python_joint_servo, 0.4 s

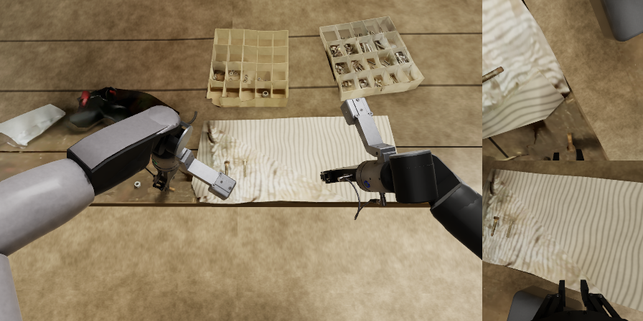R joints 70 58 -72 -99 127 52 -43, 505 -185 111, 40 28 -87, 24 -95 -20, 20. L joints -102 22 129 -71 -20 16 -65, 524 189 33, 9 18 -98, -90 43 0, 22. Camera 156 -7 858, 46 2 -89, 1 -100 -2
right.servo_j([1.223, 1.020, -1.251, -1.735, 2.217, 0.907, -0.756])
right.gripper.move(0.020)
left.servo_j([-1.775, 0.387, 2.244, -1.232, -0.349, 0.284, -1.141])
left.gripper.move(0.022)

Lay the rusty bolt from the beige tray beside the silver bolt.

left.servo_j([-1.775, 0.396, 2.247, -1.240, -0.357, 0.332, -1.138])
